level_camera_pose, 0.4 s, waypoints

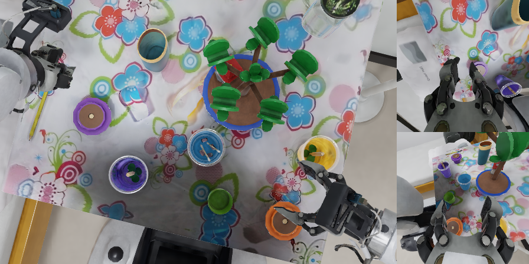R 171 676 -54, -81 41 42, 50 10 86, 84. L -243 713 166, 15 94 31, 90 -1 -43, 21. Camera 849, 2 100 6, 100 -2 0
R543669237419541542550510586084 L439678291515594531590499457021

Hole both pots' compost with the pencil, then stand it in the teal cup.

R543669237419541542550510586085 L420703289500600500595500470020
